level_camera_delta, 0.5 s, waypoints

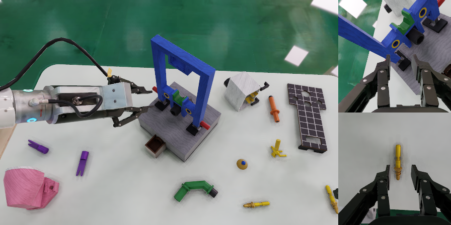R 444 592 77, -1 100 0, 100 1 -1, 34. L -70 464 299, 68 60 42, 12 47 -87, 34. Camera 651, -3 87 49, 100 3 0

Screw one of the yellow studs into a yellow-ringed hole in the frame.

R499500500500500500501 L497478475451466467501
